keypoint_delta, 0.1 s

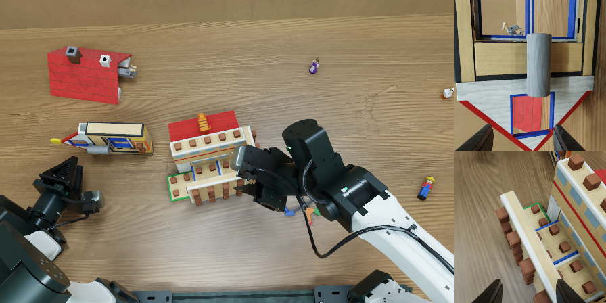R 31 715 198, -73 66 17, 22 0 97, 33. L -336 818 259, 28 26 92, -2 96 -27, 36. Camera 906, 0 94 34, 100 0 0

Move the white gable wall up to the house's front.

R500501500501498503499499495 L510513498500504499497496503
